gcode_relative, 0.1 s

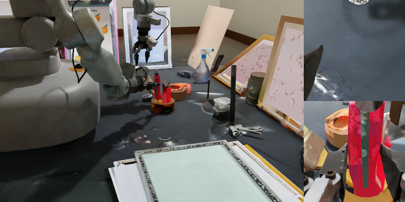R 445 63 151, 70 67 -25, 69 -73 -2, 29. L 411 257 202, -7 5 -100, -77 -64 2, 80. Camera 158 -1218 600, 19 91 -38, 98 -20 0

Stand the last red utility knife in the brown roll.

T1 G91 G1 X2.5 Y2.5 Z-0.7 A0.0 B0.0 C0.0 S0.0
T2 G91 G1 X0.0 Y0.0 Z0.0 A0.0 B0.0 C0.0 S80.1
